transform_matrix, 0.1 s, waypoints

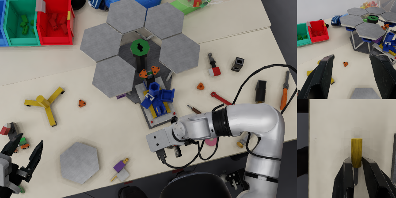R 218 -19 45, -3 29 -96, 99 12 0, 13. L 254 301 266, 82 -51 -26, -52 -85 1, 46. Camera 83 70 929, 30 -7 -95, -22 -98 0
right matrix: -0.119 0.992 -0.031 0.218 0.951 0.123 0.285 -0.019 0.287 0.005 -0.958 0.045; gripper: 0.013
left matrix: 0.230 -0.522 0.821 0.254 -0.130 -0.853 -0.506 0.301 0.964 0.009 -0.264 0.266; gripper: 0.046

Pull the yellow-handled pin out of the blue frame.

right matrix: 0.069 0.997 0.038 0.218 0.902 -0.078 0.425 -0.009 0.427 0.005 -0.904 0.042; gripper: 0.000
left matrix: 0.229 -0.521 0.822 0.253 -0.129 -0.853 -0.505 0.302 0.965 0.010 -0.263 0.267; gripper: 0.045
